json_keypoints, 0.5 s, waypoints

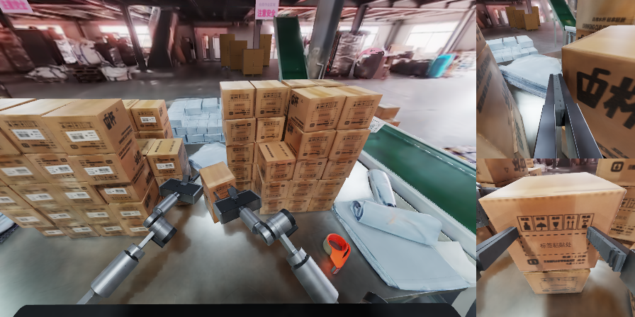R 633 60 226, 84 44 -33, 46 -89 -3, 76. L 739 197 220, 94 -28 -21, -29 -96 -2, 0. Base. Head 0 36. Camera 141 -1 754, 81 0 -58, 0 -100 0
{"right": {"points": [532.6, 7.1, 264.8, 611.1, 102.7, 227.3, 654.9, 17.3, 224.0]}, "left": {"points": [626.9, 230.2, 246.1, 736.5, 187.6, 220.1, 742.2, 206.7, 220.5]}, "base": [0.0, 0.0, 0.000], "head": [0.000, 0.628]}

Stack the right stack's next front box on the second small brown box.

{"right": {"points": [533.4, 8.0, 256.6, 611.8, 104.1, 219.9, 655.9, 18.4, 216.4]}, "left": {"points": [626.1, 227.7, 236.9, 735.6, 184.3, 211.6, 741.4, 203.4, 212.0]}}
